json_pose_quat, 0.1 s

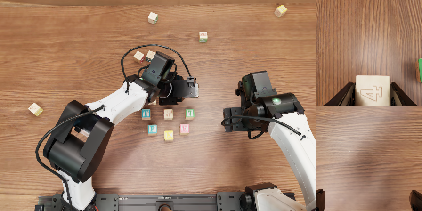R 232 -220 123, 16 0 -99, 1 -100 0, 84. L 353 -58 75, 22 -62 -75, -96 0 -28, 31. Camera 16 33 895, 33 -1 -94, -1 -100 1
{"right": {"position": [0.232, -0.220, 0.123], "rotation": [0.002, -0.997, -0.005, -0.080], "gripper": 0.084}, "left": {"position": [0.353, -0.058, 0.075], "rotation": [0.135, 0.627, -0.695, 0.326], "gripper": 0.031}}

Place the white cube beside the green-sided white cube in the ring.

{"right": {"gripper": 0.085}, "left": {"position": [0.351, -0.060, 0.078], "rotation": [0.141, 0.625, -0.692, 0.331], "gripper": 0.018}}
